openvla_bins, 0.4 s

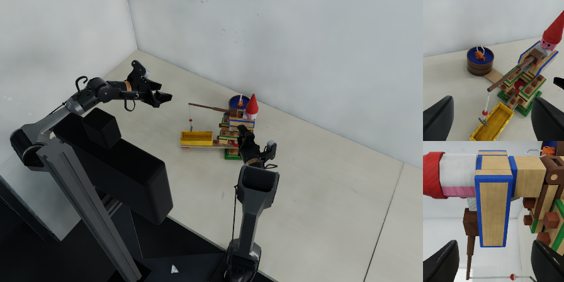R 109 -25 1261, -24 -75 61, 1 63 78, 60. L -164 -165 1172, 73 -6 68, 57 60 -56, 64. Camera 1176, -1 -61 -79

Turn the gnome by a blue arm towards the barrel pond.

128 128 129 128 128 128 159 128 128 128 128 128 128 166
